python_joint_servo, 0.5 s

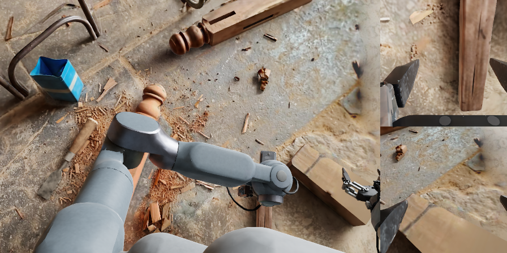R joints -94 53 39 107 29 -19 -12, 433 -337 247, 80 21 -57, 26 -97 1, 101. L joints 16 -78 66 -86 -137 -4 -72, 287 -82 111, 0 -6 -100, 19 -98 5, 80. Camera 89 81 1199, 32 10 -94, 30 -95 0
right.servo_j([-1.640, 0.928, 0.674, 1.864, 0.499, -0.337, -0.216])
right.gripper.move(0.101)
left.servo_j([0.288, -1.355, 1.144, -1.509, -2.392, -0.069, -1.252])
left.gripper.move(0.080)

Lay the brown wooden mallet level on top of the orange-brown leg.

left.servo_j([0.288, -1.470, 1.170, -1.386, -2.409, -0.083, -1.233])
